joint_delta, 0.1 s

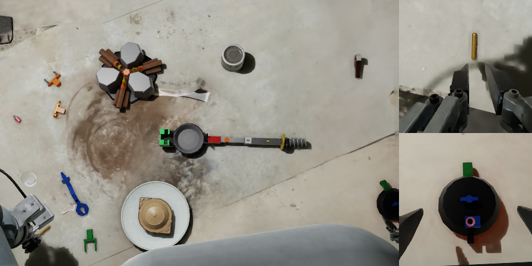R joints -116 33 11 75 51 26 -7, 95 -485 40, 59 12 -80, 20 -98 0, 101. L joints -16 -65 162 -96 -98 -16 -14, 160 419 39, -3 5 -100, -83 -56 0, 19. Camera 117 19 1204, 20 -3 -98, -14 -99 0

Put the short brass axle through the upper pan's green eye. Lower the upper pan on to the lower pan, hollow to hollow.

R538520486473488487490500 L516543453527542546499499
